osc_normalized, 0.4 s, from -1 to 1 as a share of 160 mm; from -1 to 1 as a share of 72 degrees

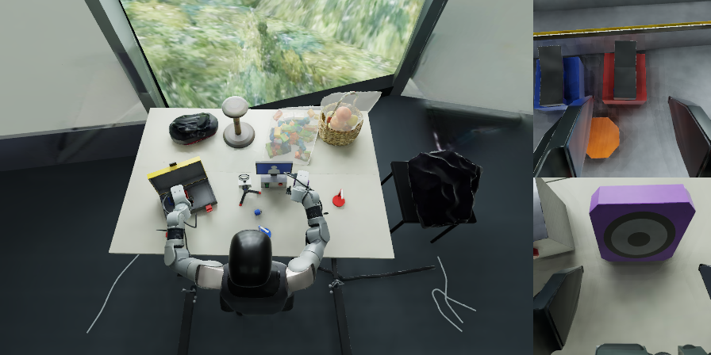R 405 -179 56, 54 -12 -83, -21 -98 0, 82. L 372 336 38, 69 22 -70, 31 -95 1, 51. Camera -144 -41 1193, 47 1 -88, 1 -100 0

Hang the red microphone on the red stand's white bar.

[0.000, 0.000, 0.000, 0.000, 0.000, 0.000, -1.00, 0.031, 0.011, -0.042, 0.005, 0.002, 0.001, -0.20]
